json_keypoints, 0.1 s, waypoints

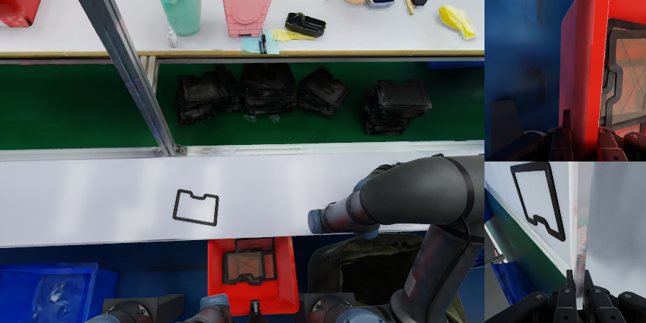R 498 -610 47, 48 -72 -51, 2 59 -81, 8. L 40 -74 -85, 42 3 -91, 90 6 42, 15. Camera 146 5 941, 38 -5 -92, -2 -100 4
{"right": {"points": [440.8, -524.3, 108.5, 497.6, -618.7, 58.9, 498.1, -602.0, 35.9]}, "left": {"points": [-10.4, -77.2, 24.0, 56.1, -73.1, -77.3, 24.2, -75.1, -92.2]}}

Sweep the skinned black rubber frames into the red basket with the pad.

{"right": {"points": [441.2, -524.3, 98.9, 497.7, -616.2, 45.5, 498.0, -604.5, 29.3]}, "left": {"points": [-26.2, -64.9, 24.0, 33.4, -61.3, -80.6, 15.3, -62.4, -89.0]}}
